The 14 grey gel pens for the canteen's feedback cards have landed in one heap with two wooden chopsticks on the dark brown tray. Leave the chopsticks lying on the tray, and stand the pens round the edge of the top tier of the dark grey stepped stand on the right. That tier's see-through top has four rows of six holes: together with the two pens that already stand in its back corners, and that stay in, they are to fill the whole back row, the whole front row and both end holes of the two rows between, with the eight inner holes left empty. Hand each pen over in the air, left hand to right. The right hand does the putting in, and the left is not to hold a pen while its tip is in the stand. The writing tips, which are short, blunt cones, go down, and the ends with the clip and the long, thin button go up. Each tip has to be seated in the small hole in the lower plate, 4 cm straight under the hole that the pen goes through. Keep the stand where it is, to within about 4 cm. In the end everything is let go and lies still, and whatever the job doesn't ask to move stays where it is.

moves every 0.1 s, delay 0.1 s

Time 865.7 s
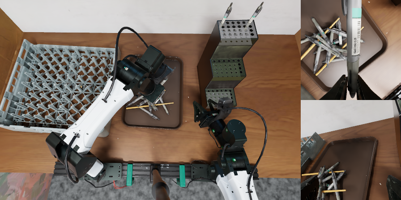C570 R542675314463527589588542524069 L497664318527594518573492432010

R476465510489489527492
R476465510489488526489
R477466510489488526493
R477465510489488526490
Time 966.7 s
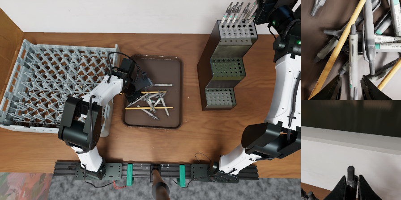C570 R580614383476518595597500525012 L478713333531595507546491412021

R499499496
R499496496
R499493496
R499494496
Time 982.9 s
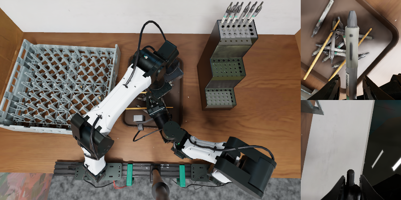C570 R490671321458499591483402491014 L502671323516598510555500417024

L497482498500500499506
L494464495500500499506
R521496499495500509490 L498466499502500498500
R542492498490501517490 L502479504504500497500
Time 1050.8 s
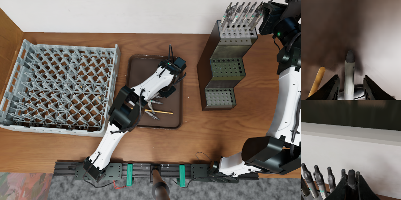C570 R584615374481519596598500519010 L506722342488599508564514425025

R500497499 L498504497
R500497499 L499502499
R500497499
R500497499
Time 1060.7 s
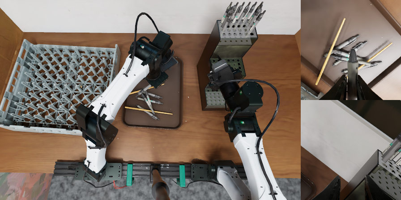C570 R546642340470505595578444527026 L499674334514598512564500423010

R467535475512503468500
R467535476512504468500
R469535476512504467500
R469536477512505467500
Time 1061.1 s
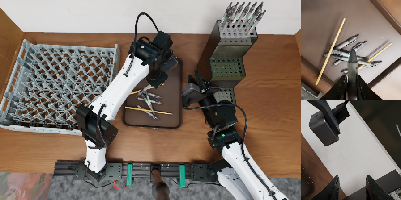C570 R528651331464500593557421521027 L499674334514598512564500423010

R469538478511505467500
R469542479510506466500
R470542479511506466500
R470542479511506465506
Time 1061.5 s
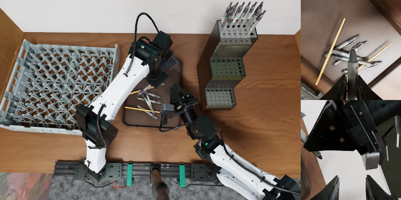C570 R512660322459496591532406510027 L499674334514598512564500423010

R470543478511505465506
R471539483511505466500
R473536489510505468500
R479525509507506476500
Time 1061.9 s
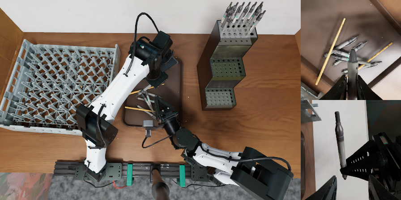C570 R497672314455497589502400498032 L499674334514598512564500423010

R482508527506506485500
R489495525505504494500
R497493515504503498500
R501495506503502498500
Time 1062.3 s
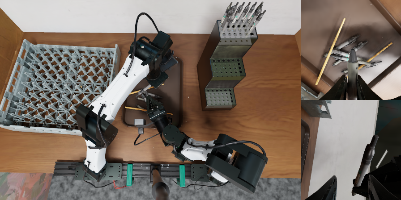C570 R491677319457501590486401494032 L499674334514598512564500423010

R501496504
R501496504
R501496504
R501497504
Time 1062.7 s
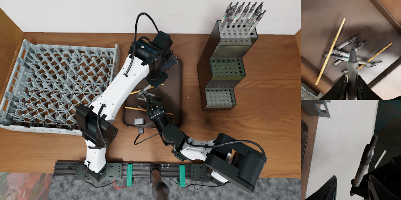C570 R491676319457500590485401493032 L499674334514598512564500423010

R501498503
R501499502
hold
hold
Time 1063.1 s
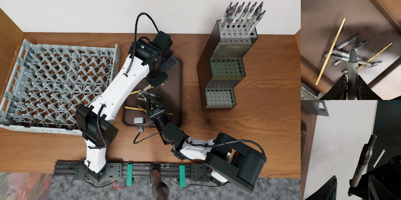C570 R491676320458499591484402492032 L499674334514598512564500423010

hold
L504504498499501500491
L508508496500503500491
L512510493499504500491
L514509488499505501491
L518504486500506500491
L518502485500506500491
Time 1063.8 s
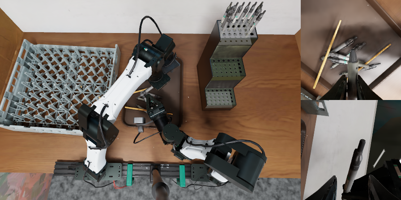C570 R491676320458499591484402492032 L502677333514598512562500421010

L518499485500506500491
L518498485500506500491
L512498490500504500491
L507498494
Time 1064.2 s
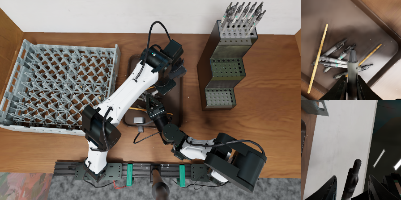C570 R491676320458499591484402492032 L507677329515598510556500417010

L503498498
L502498498
L502498498
L502498498
L502498499
L502498499
L501498500
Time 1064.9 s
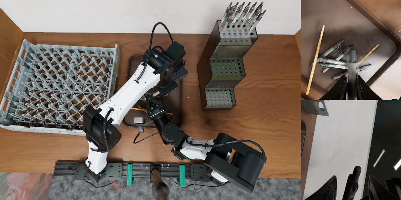C570 R491676320458499591484402492032 L508677328515598510556500417010

L501498501
L501498501
L501498501
hold
hold
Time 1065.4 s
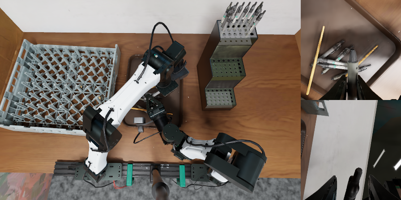C570 R491676320458499591484402492032 L509677328516598511555500417010

hold
hold
hold
R500500500500500501468
R500500500500500501468
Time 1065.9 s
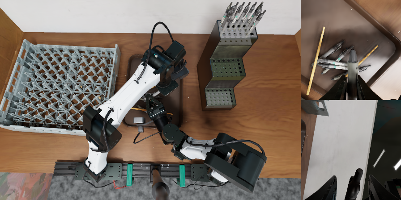C570 R491676320458499591485402492023 L509677328516598511555500417010

R500500500500500500488
R500500499500499498489 L499502499
R500500499501499498489 L499502499
L499502499
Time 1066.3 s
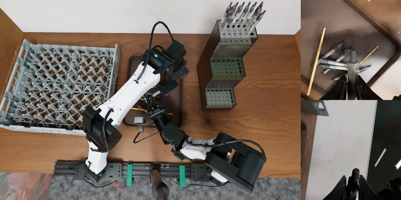C570 R491676320458499591487401493012 L509676328516598511555501417010

L499502499500500500515
L499502499500500500515
L498503498499500501512
L498503498
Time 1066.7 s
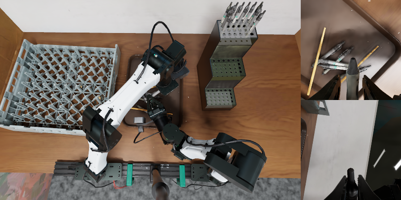C570 R491676320458499591483402492010 L509676328516598511555501417024

L499503498
L499502499
L496483497499500500506
L494465496500500500506
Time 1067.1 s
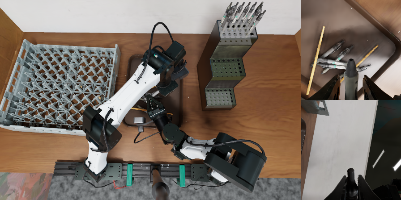C570 R491676320458499591483402491010 L508677327515598510555500417026

R520497502494501510491 L500465503503500497500
R539493505489502517491 L505481509504500496500
R551488506486502523491 L503498507
R549484504485500527491 L503500507
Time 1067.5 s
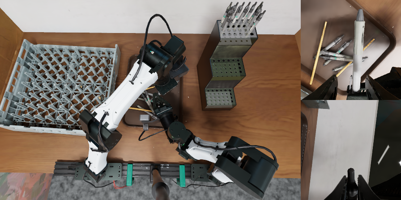C570 R500674322461501592491400498010 L506668325515598510555500417030

R539473501485498529491 L503500507
R531462498485497529491 L503501507
R522443497486497531491 L491515507500510498500
R517426499488498533491 L479525508500519497500
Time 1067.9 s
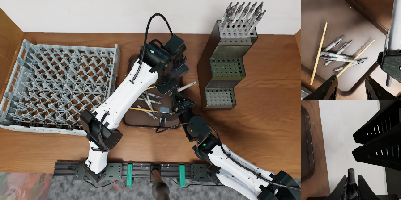C570 R516667323465510593515402516010 L507668326516598511555500416030

R516420504490499534491 L467533505500527496500
R519427509489500533491 L463527502501532494500
R521440515487499531491 L466520500503535492500
R522447519486498531491 L469520499503537491500
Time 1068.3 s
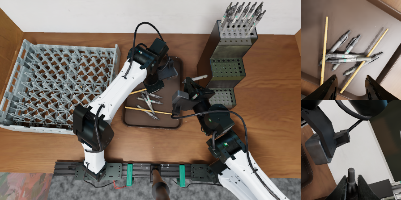C570 R526645325466511593544414526010 L497681330519598505537497407030

R522451521486497531491 L469523499503538491500
R520454522485496531491 L470525499503538491500
R519457523485495530491 L470525500503538490500
R519456523485495530491 L471527501503538490500
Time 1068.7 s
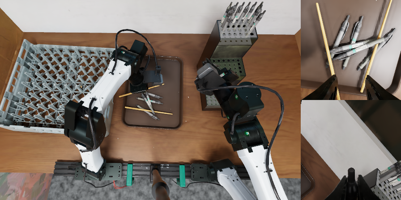C570 R538629333467513594568435533010 L484690332526597497506496400030

R520456522486495530491 L483520499502529492500
R520454522486496530491 L495515496501519494500
R521456522485496529491 L502508494500511495500
R521456523485496529491 L504505495500507496500
